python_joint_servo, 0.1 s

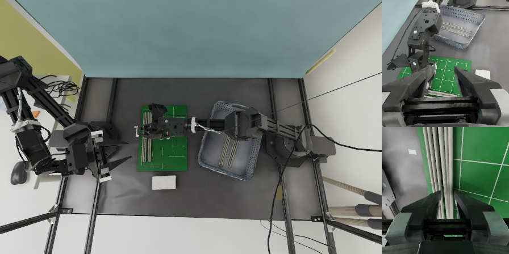R joints -1 58 -45 3 52 83, 29 203 23, -3 45 -89, 4 -89 -45, 21. L joints -60 -37 47 64 78 -86, -74 210 270, 31 -83 -47, -95 -28 -12, 39. Camera -141 -5 809, 27 1 -96, 2 -100 0
right.servo_j([-0.013, 1.020, -0.788, 0.045, 0.904, 1.441])
right.gripper.move(0.021)
left.servo_j([-1.048, -0.654, 0.813, 1.118, 1.353, -1.499])
left.gripper.move(0.039)

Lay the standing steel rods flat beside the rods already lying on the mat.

right.servo_j([-0.012, 1.040, -0.832, 0.044, 0.928, 1.443])
right.gripper.move(0.030)
left.gripper.move(0.040)
